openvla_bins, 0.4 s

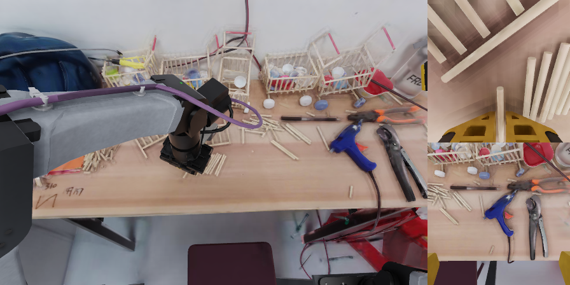R 348 -88 337, -4 1 100, 100 -2 4, 93. L -58 56 572, -3 48 88, 90 39 -18, 3. Camera 544, 2 -47 -88

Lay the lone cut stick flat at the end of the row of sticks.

128 128 128 128 128 128 255 128 128 128 127 129 126 45
